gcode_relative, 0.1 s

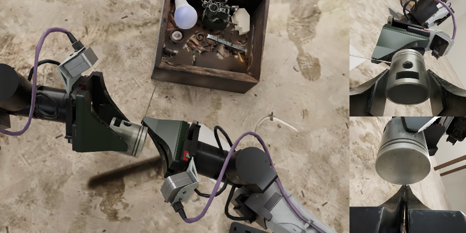R 145 -10 264, 1 100 0, 55 -1 83, 1. L 111 24 292, 15 -98 12, -68 -1 73, 57. Camera 11 3 866, 27 -9 -96, 30 -94 17

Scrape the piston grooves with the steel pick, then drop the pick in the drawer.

T1 G91 G1 X-1.6 Y0.0 Z-1.4 A0.0 B3.8 C0.2 S0.0
T2 G91 G1 X-0.2 Y0.2 Z0.6 A0.1 B-3.8 C0.0 S15.5
